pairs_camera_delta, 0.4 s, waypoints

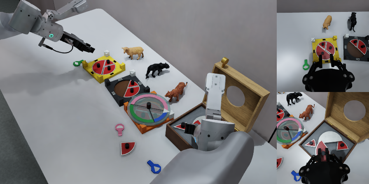R 167 97 766, 11 1 99, 99 12 -11, 12. L -177 -159 1008, 58 20 79, 61 54 -58, 22. Camera 717, 0 -71 -70

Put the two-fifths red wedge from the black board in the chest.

R: position x=+9 y=+15 z=+0 rotation rx=-0.2 ry=+0.1 rz=+0.0 grip=-12 | L: position x=+0 y=+1 z=+0 rotation rx=-0.2 ry=-0.1 rz=-0.1 grip=+1
